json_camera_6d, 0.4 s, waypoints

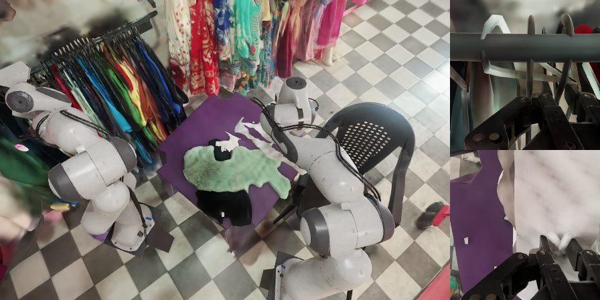R 242 -71 1161, 1 45 89, -66 67 -33, 25. L -805 -264 1071, -49 -34 80, 80 -54 27, 22. Camera 1292, 0 -43 -90
{"right": {"position": [0.242, -0.071, 1.161], "rotation": [0.749, 0.586, -0.309, -0.662, 0.672, -0.332], "gripper": 0.025}, "left": {"position": [-0.805, -0.264, 1.071], "rotation": [-0.340, -0.775, -0.533, 0.801, -0.536, 0.268], "gripper": 0.022}}

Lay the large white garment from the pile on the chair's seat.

{"right": {"position": [0.390, -0.009, 1.130], "rotation": [0.347, 0.842, -0.413, -0.938, 0.310, -0.156], "gripper": 0.000}, "left": {"position": [-0.783, -0.249, 1.035], "rotation": [-0.341, -0.774, -0.533, 0.800, -0.537, 0.268], "gripper": 0.022}}
